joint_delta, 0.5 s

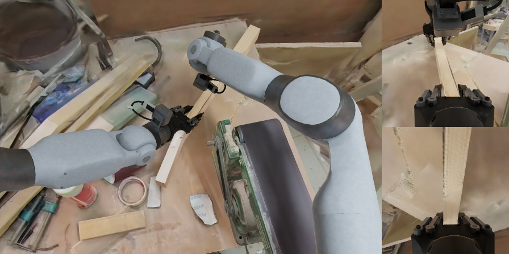R joints -147 -79 79 47 -9 3 -58, 760 -244 80, 44 -36 -82, 62 78 -1, 29. L joints 148 68 -81 -89 -102 -6 -14, 600 -111 88, 54 -65 -54, -77 -64 0, 37. Camera 168 -16 883, 43 -7 -90, -16 -99 0

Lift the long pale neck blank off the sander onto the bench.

R468495521461478524515471 L525520501527504488491463
